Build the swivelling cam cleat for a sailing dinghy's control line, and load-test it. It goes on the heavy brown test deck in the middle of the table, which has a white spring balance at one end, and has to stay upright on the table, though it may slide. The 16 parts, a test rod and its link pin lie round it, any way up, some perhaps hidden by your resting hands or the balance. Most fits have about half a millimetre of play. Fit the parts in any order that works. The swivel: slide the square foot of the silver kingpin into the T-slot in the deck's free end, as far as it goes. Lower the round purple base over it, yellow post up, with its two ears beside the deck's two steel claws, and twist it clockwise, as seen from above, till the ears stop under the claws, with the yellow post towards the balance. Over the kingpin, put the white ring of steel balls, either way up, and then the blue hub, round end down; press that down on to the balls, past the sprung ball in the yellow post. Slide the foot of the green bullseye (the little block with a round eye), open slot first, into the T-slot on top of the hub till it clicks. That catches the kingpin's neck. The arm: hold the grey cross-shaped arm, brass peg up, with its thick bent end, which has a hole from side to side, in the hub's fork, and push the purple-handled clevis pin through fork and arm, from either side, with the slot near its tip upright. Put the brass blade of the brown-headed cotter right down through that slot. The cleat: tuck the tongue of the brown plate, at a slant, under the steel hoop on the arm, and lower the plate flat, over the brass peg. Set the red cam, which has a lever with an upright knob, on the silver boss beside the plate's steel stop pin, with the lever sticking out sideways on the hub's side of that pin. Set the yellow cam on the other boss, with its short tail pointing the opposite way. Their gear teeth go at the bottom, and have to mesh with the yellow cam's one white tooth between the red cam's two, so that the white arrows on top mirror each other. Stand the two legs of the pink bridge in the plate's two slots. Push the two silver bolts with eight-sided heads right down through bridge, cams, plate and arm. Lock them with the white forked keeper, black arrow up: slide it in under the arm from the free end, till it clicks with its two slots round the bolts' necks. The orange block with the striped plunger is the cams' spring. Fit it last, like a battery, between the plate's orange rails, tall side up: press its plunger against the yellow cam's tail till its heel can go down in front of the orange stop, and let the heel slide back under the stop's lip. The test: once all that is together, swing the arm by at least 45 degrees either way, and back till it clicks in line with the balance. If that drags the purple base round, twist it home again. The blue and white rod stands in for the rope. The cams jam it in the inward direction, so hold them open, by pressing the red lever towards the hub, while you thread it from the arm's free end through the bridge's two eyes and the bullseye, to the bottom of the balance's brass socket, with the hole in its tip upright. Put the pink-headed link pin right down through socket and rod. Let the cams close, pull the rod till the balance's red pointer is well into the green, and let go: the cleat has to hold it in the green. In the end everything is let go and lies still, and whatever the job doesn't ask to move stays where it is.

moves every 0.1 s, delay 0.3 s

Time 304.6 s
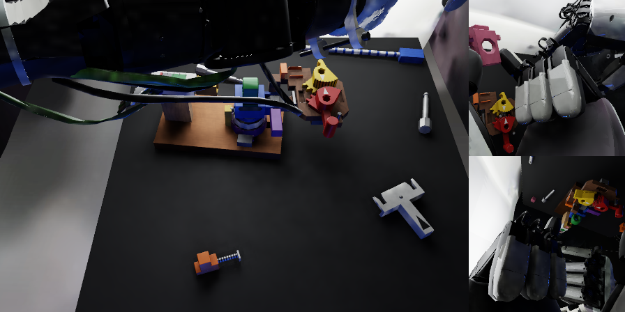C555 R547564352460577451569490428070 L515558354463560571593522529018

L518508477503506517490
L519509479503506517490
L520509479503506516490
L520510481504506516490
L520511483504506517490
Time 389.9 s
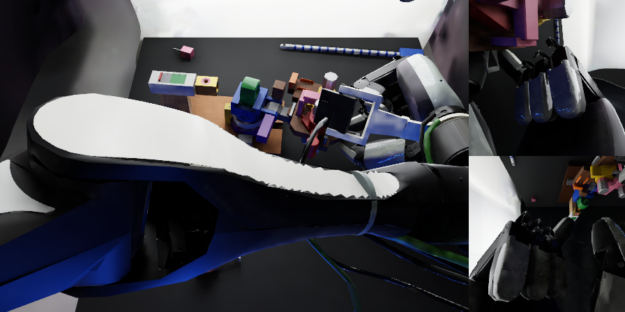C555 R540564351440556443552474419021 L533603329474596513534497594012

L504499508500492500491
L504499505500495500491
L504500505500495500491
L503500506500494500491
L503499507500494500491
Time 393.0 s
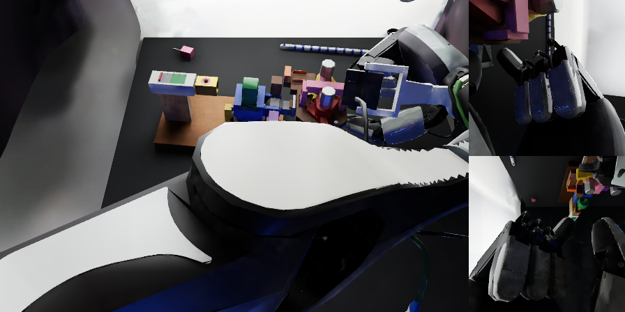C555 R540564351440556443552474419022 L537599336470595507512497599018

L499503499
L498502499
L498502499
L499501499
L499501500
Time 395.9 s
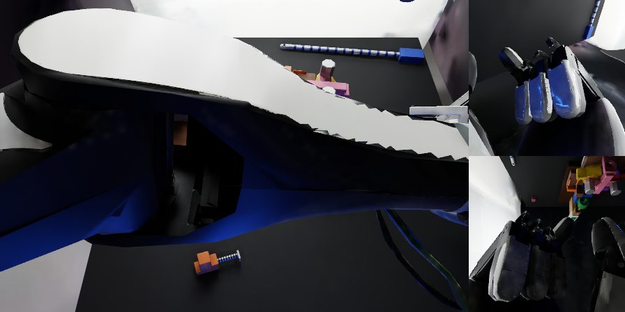C555 R540564351440556443552474419022 L550594301498597478537521591025

L464500497496495494500
L458500494496494493500
L467500499498495496500
L467500499498495495500
L465499497497493493500
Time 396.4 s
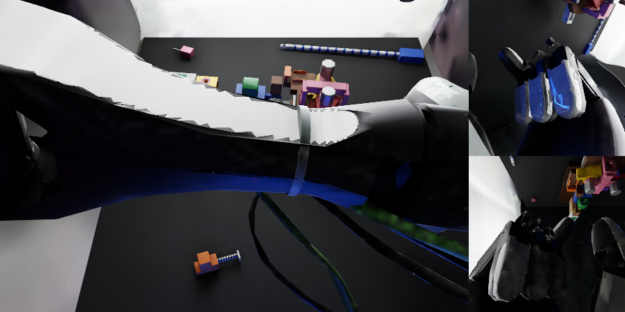C555 R540564351440556443552474419022 L535593298511595471534523591025

L458499495497492492500
L467499499499494496500
L467498499499494496500
L465496497499492493500
L459496495499490492500
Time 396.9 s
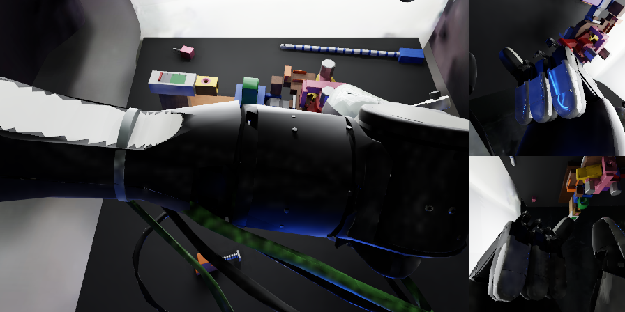C555 R540564351440556443552474419022 L519593296525592469526525593026

L454495497500488493500
L455493497500488492500
L460493497500489493500
L459492499501488494500
L458490499502487493500
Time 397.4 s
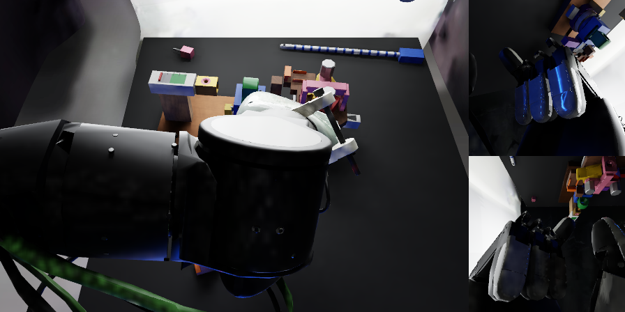C555 R540564351440556443552474419022 L506592294540587472517523596026

L463491500502489494500
L461491501503489495500
L460491502504487494500
L464497501503489497500
L470504501503491500500
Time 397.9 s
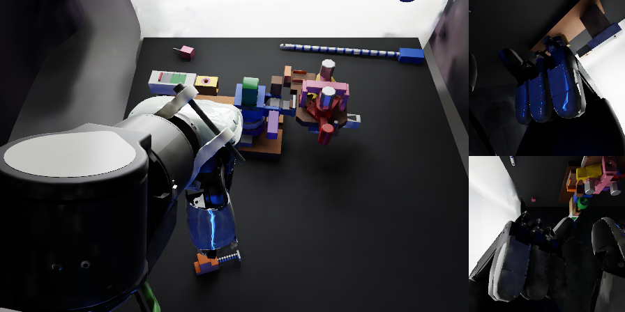C555 R540564351440556443552474419022 L489588293557580483500520598026

L484514499502495500500
L492520496
L496520495
L501516494
L502513496
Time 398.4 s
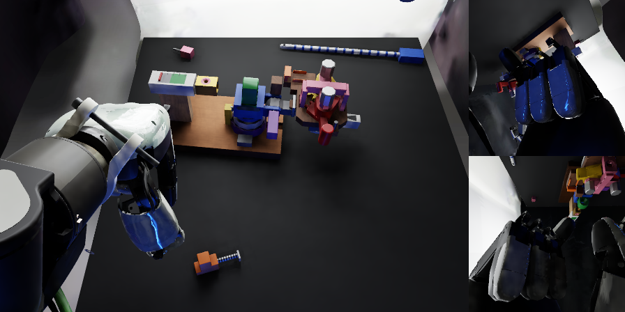C555 R540564351440556443552474419022 L478589293562578495488516598026

L502511496
L502510497
L501509497500500499500
L501508497
L501508497
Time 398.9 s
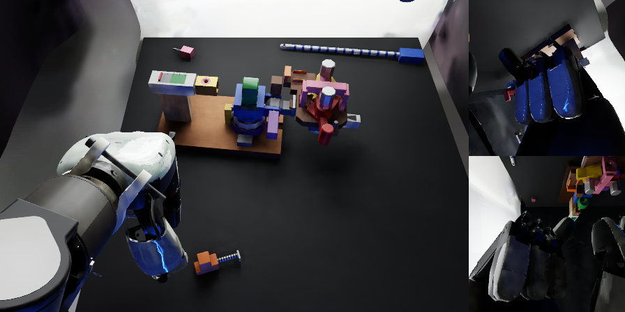C555 R540564351440556443552474419022 L478596291562578494489516598026

L501507498
L501504499
hold
hold
hold
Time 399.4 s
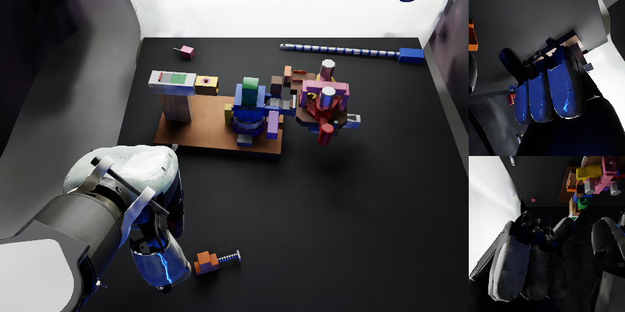C555 R540564351440556443552474419022 L479599289563578494489517598026

L506507500
L511513499
L513515498
L512512497
L510510498
L508508499
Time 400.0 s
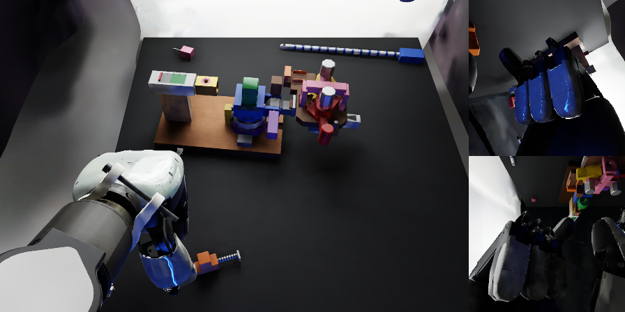C555 R540564351440556443552474419022 L481603289562578494488516598026

L507508499
L506506499
L506506499
L506506499
L505505499
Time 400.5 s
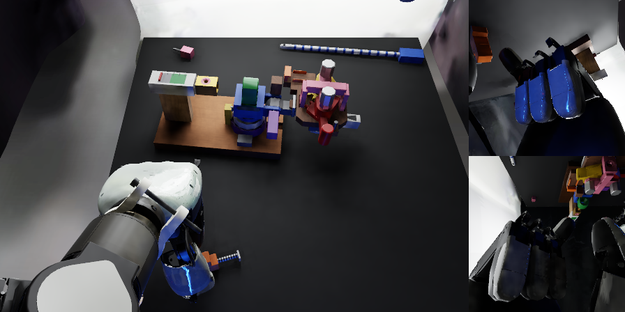C555 R540564351440556443552474419022 L484606289562578494489516598026

L503503499500500500472
L501501500500500500472
L501501500500500500483
L500500500500500500490
L500500500500500500490
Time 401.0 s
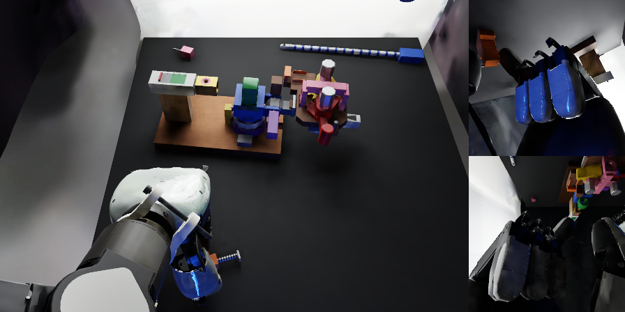C555 R540564351440556443552474419022 L486608289562578494489517598013

L500500500500500500490
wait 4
L501495499
L502489498
L501479499
L501469501
L501476502
L500488502
L500497500
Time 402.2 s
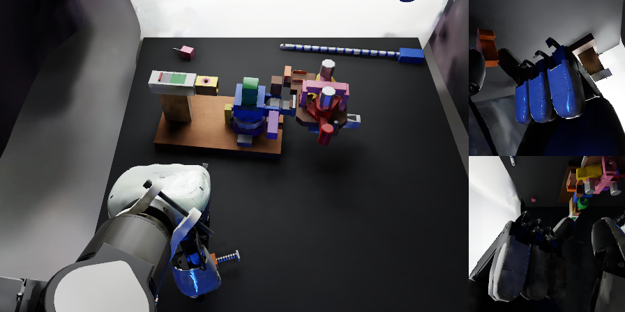C555 R540564351440556443552474419022 L486604288561579493489517598013

hold
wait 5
R505511499500503506500 L500493501
R510522497500506511500 L500486502500501500490
R517531495499508512500 L501482504
R524533495499509511500 L501481506500501500490
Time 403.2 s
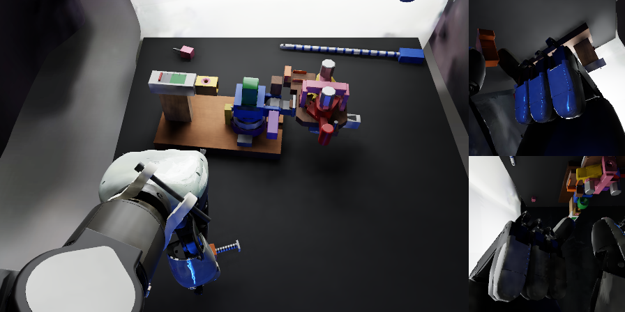C555 R539564351439555443553475419022 L486600288562578494488517598013

R521528496499509511500 L501479511500502501490
R517524496499508511500 L501476517500502500490
R510514497499505506500 L504474525501503500490
R506506498498503502500 L505474531501503501490
R502500500 L506476531501502500490
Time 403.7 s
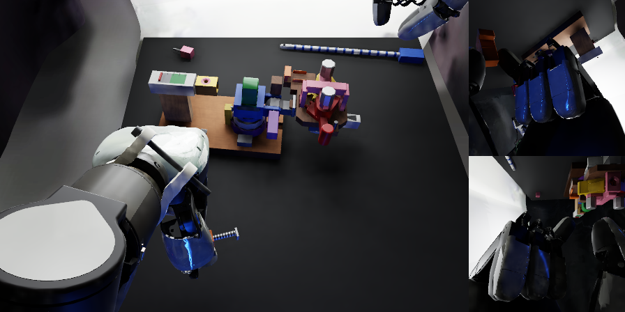C555 R545577349423541451549488413022 L486590291559580490493518598013

L508480534501503500490
L510483535500504501490
L511484538500504501490
L513487539500504501490
L514490540500505501490
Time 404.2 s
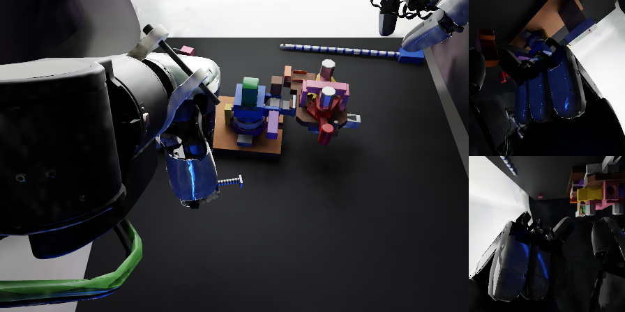C555 R546578349421539452547487413022 L487581304555582485499518598013

L514492538500505501490
L515494538500504501490
L516496539499504502490
L517497538499505502490
L520500538500505501490
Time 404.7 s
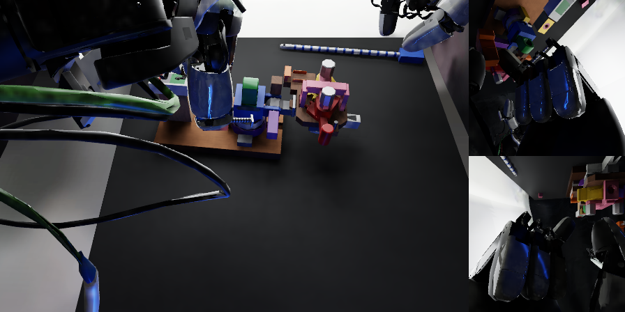C555 R546578349421539452547487412022 L491576321550584481506519598013

L522502537500505501490
L522504535500505502490
L524508532499505502490
L526511530499505502490
L522510520499503501490
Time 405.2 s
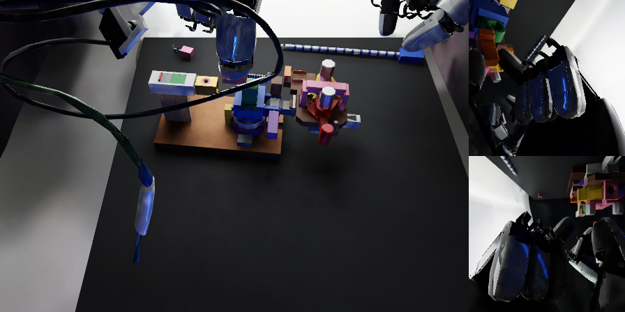C555 R546578349421539452547487412022 L498577338544586476513521597013

L521511514500503501490
L519512511500503501490
L517512509
L516511505499502501490
L513509503
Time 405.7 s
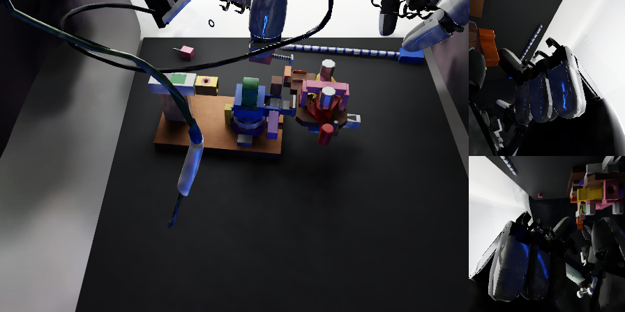C555 R546578349421539452547487412022 L506581348540587473519521596013

L512508503
L508506501
L506505500
L506506500
L507507500500501501491
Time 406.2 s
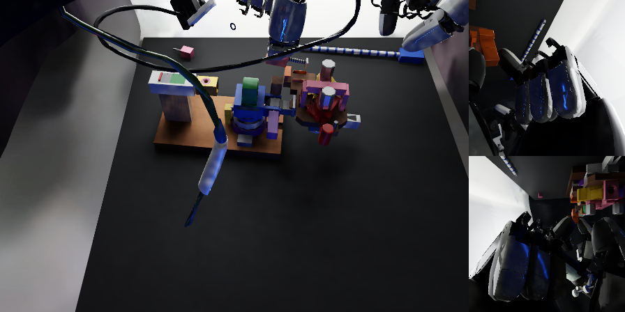C555 R546578349421539452547487412022 L511584350539587472520522596013

L508507500
L508506500
L505504500
L502503500
L501501500
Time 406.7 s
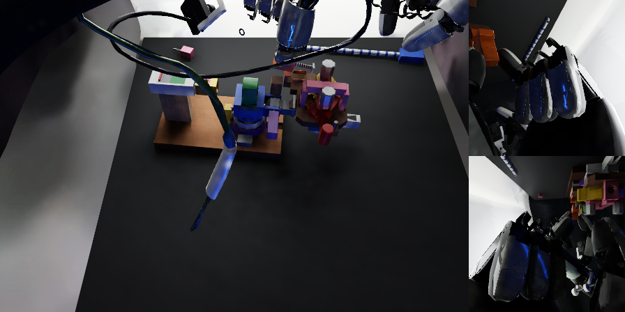C555 R546578349421539452547487412022 L513586350539588471520522595013

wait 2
L505503499
L509504499500501499491
L510503498
L509501498
L508501499
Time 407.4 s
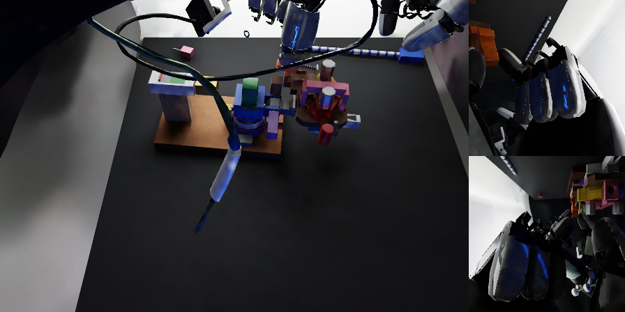C555 R546578349421539452547487412022 L515587350539588471521522595013

L508501499
L508501499
L508501498
L507502497500500496491
L506502497499500493491
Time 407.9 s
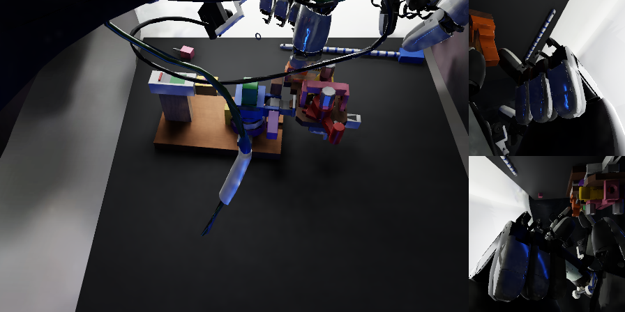C555 R546578349421539452547487412022 L518587350539588471521522595013

L501503499499501490491
L498503500499500489491
L497502500499500493491
L497501500
hold
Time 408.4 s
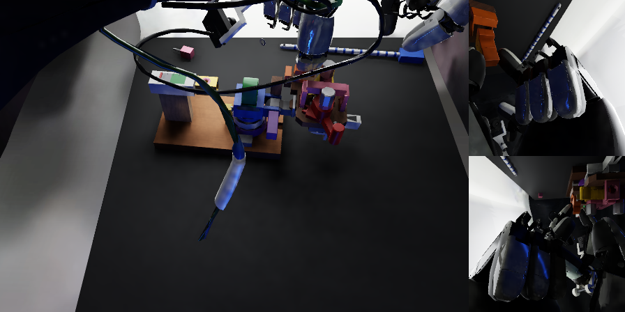C555 R546578349421539452547487412022 L520588350547583471523520595013

hold
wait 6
L502499500500501500491
L502499500500502500491
hold
hold
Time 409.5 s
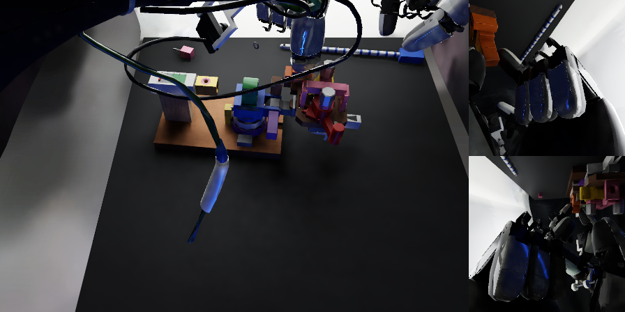C555 R546578349421539452547487412022 L519589350550581470524520595013

hold
hold
L502500498501501499491
L502500496501503498491
L500500498
hold
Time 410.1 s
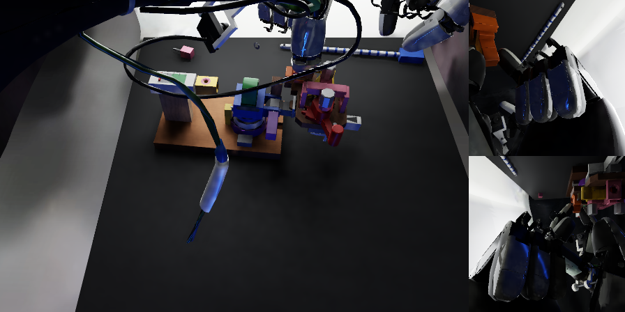C555 R546578349421539452547487412022 L519589350550581469525520595013

hold
hold
hold
L500500499
L500500499501501500491
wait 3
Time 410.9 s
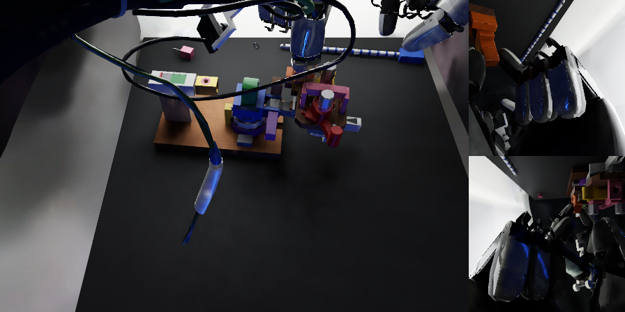C555 R546578349421539452547487412022 L520588349550581469528518594013

hold
L500502499
L500503499500500498491
L500504499
L498504500500500498491
L498504501500500498491
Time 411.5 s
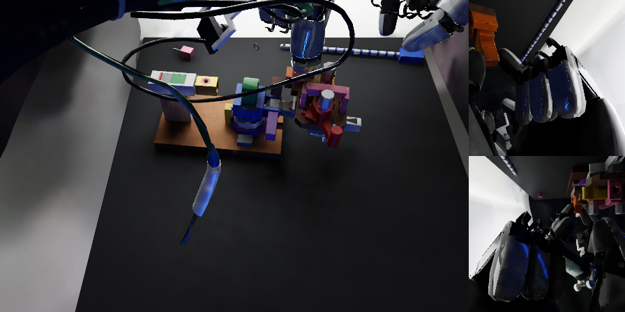C555 R546578349421539452547487412022 L520589349551581469528518594013

L498504500500500497491
L498502500
L496501501
L497501500
L498502500
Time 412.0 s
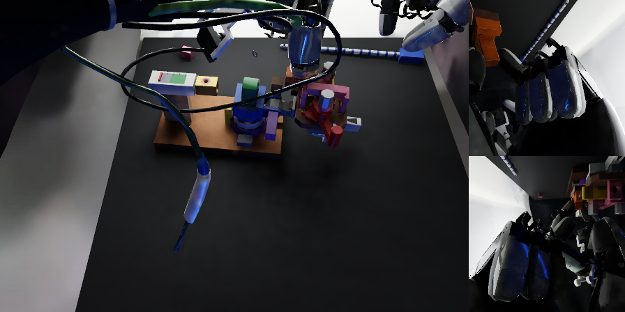C555 R546578349421539452547487412022 L520590349554578469529517594013

L498501500
L498501500
L499501500
L499502500
hold
L498501500
hold
L499500501
L499498503
L499498502499500500515
L500498501499500500515
L501498501500500500512
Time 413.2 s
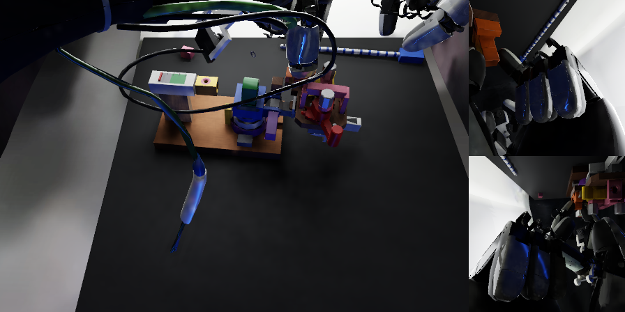C555 R546578349421539452547487412022 L519590349554578469530517594013

L502498501501500500508
L501498502501500500506
L500498501501500500505
L501498501500500500505
hold
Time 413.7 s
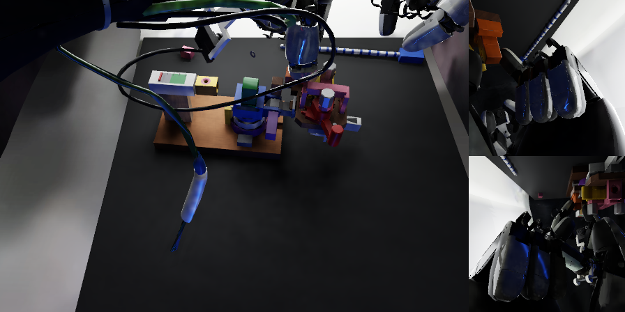C555 R546578349421539452547487412022 L519590349554578468530518594018

L498496502
L495494503
L488484507
L482475512
L484480511
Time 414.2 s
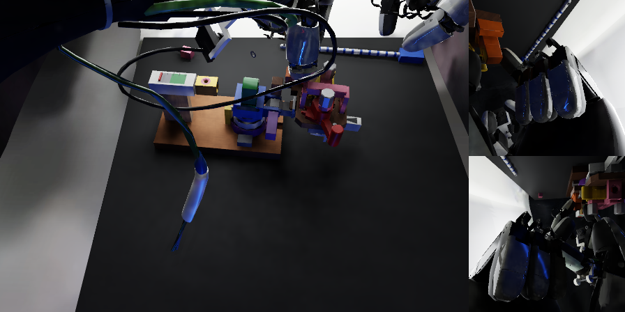C555 R546578349421539452547487412022 L519590348553578467531518593018

L491491507
L496498502
L498501500
hold
hold
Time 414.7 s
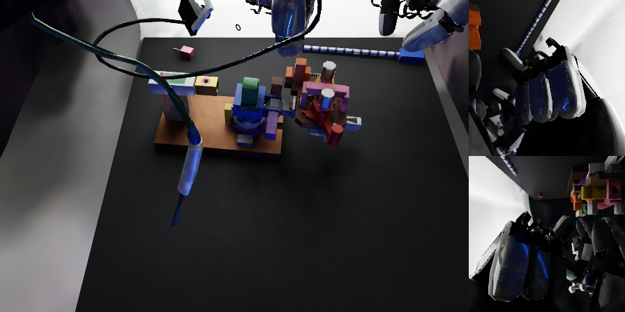C555 R546578349421539452547487412022 L515583352554578468531517594018

hold
R510500499 L503490508506501498512
R519500499 L507480516513503497512
R532501499 L510473521517506496510
R539501499 L512470521518507495507
R527501500 L514470517518509495506
R512500500 L514472514518510497505
L516474508516512497505
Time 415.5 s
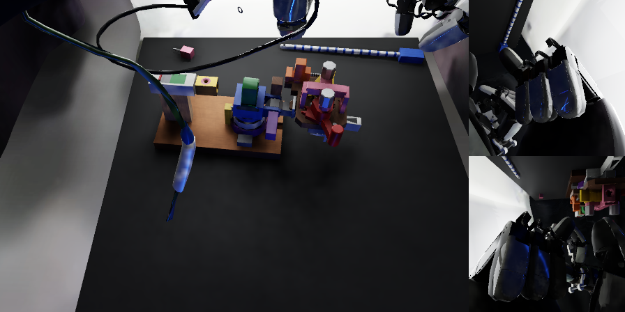C555 R553578348421539452547487413022 L517577358556580478534502594025

R498500499 L517475504515513497505
L518477498514515498500
L516480495514516500500
L516483490511516500500
L516485487510517501500
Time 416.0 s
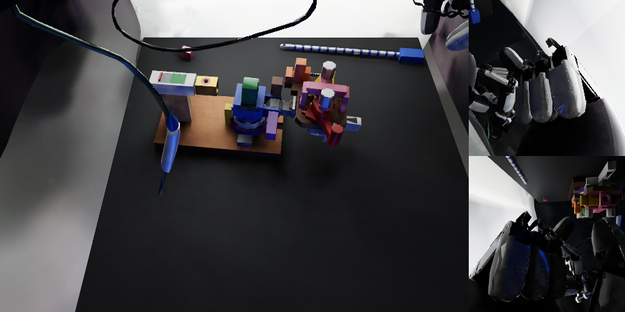C555 R559578348421540454545487412022 L524565363558581489550475583026

L514490483508518503500
L511494482509518505500
L507499480508518507500
L506502477505518507500
L502506477504518509500
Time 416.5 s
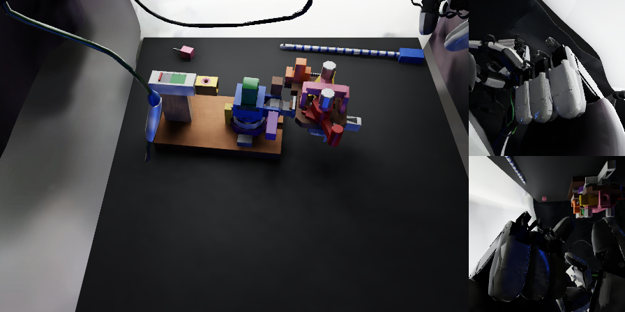C555 R559578348421539453546487412022 L532560356552585488573464558027

L499509476503517510500
L494512477502516511500
L491515477501515512500
L487517480501513513500
L486516483501510512500
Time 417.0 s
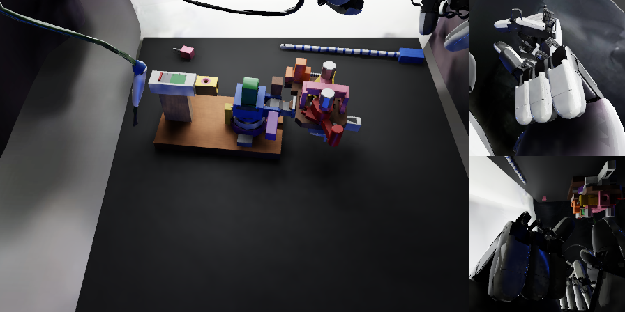C555 R559578348421539453546487412022 L533564344533592479591474533027

L488513487500508510500
L489511490500506508500
L490509493500505506500
L491508494500504505500
L493506495499503504500
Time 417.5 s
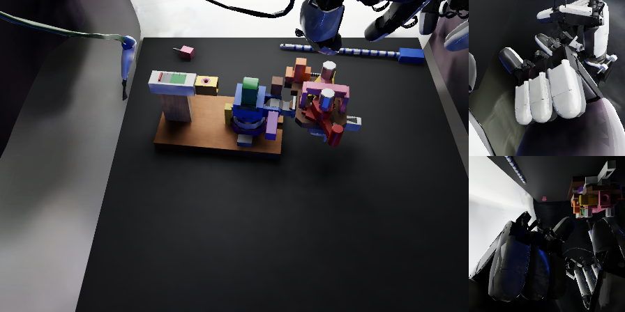C555 R559578348421539453546487412022 L528571337513596476598492518027

L494506496499502504500
L494506496500502504500
L495506496500502504500
L495506496500502503500
L496504497500502502500
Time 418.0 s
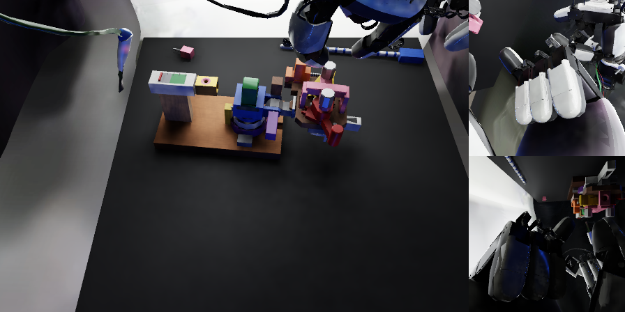C555 R559578348421539453546487412022 L525574335506597475599498514027

L497502497
L498501499
hold
hold
hold
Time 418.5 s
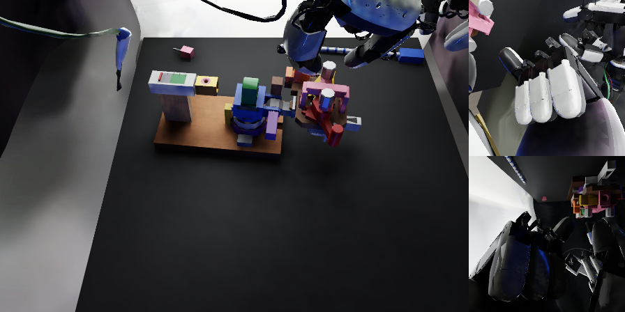C555 R559578348421539453546487412022 L524575334502597474599501512027

L499509498
L500516496
L500518494
L500514495
L501510496
L501509497
L501508497
L500507498
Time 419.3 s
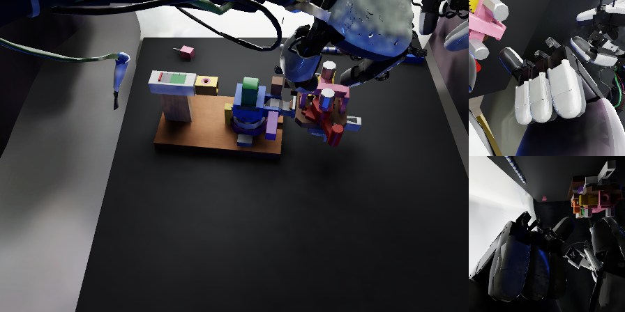C555 R559578348421539453546487412022 L523582332501597475599502511027

L500507498
L501507498
L501505498
L501502499500500500471
L501500499500500500471
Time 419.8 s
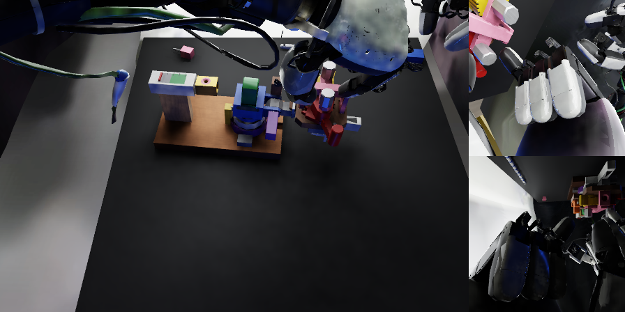C555 R559578348421539453546487412022 L523586331501597475599502511027

L501500500500500500482
L501500500500500500489
L501500500500500500489
L501500500500500500489
hold
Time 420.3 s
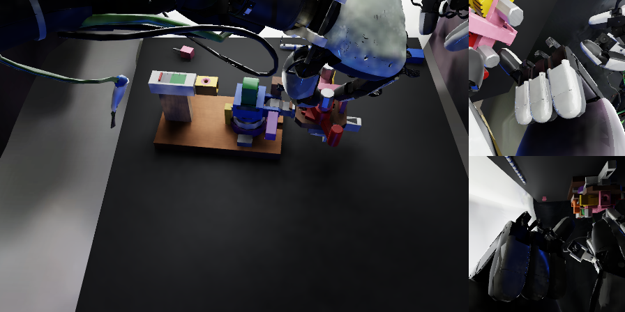C555 R559578348421539453546487412022 L523586331501597475599502511015

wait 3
L495500490500505500490
L489500480500510500490
L483500474499512500490
L478500473498513500490
L477500478498512500490
L478500483498510500490
L481500487498508500490
L488500492499504500490
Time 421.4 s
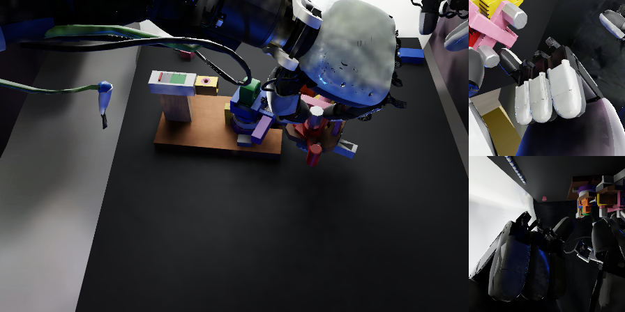C555 R559578348421539453546487412022 L517586322496597477600502492015

L489501495499503500490
L489500496499504500490
L488501495499504501490
L489500495499504501490
L490500496499504500490
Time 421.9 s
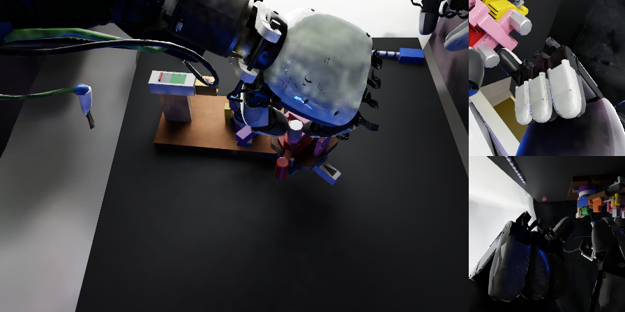C555 R559578348421539453546487412022 L512586318494597477598502482015

L490500496499504500490
L491500496498503500490
L493501497
L496501498
L498500498
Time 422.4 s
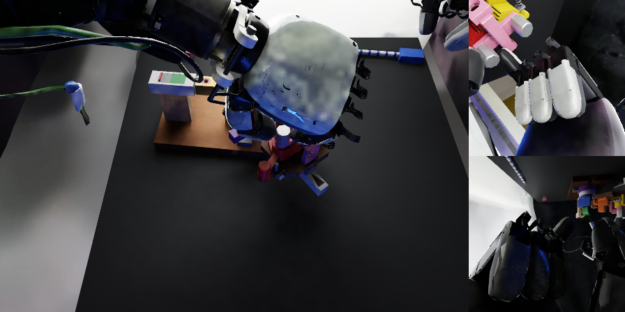C555 R559578348421539453546487412022 L509586317492597478597502477015

L498500498
L498501498
L498501498
L499500498
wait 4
L511500503500496500490
L523499508500491500490
L529499515501488500490
L530499521503487500490
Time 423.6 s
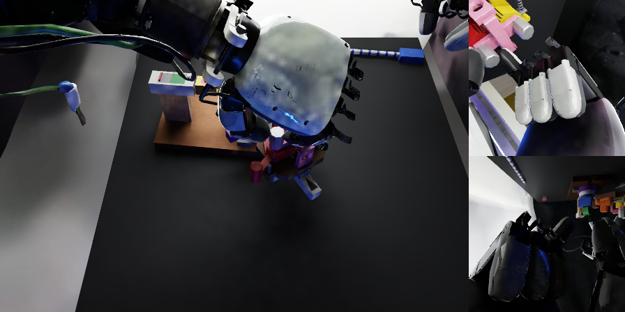C555 R559578348421539453546487412022 L507586317493597476597502477015

L529499523503487500490
L527499525503487500490
L524499529503487500490
L521499531503487500490
L516498533503487500490
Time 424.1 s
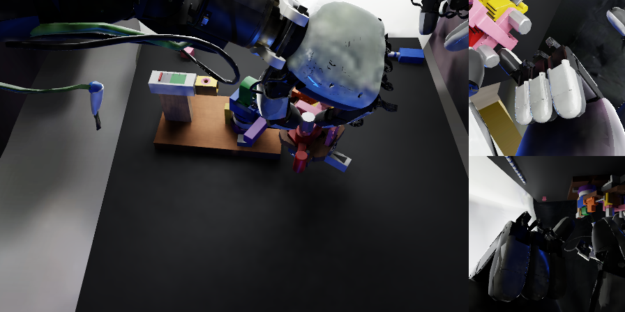C555 R559578348421539453546487412022 L517586323497596472600502498015

L513498534504486500490
L508498536504486500490
L505499537504486500490
L502498526503491500490
L499498524503492501490
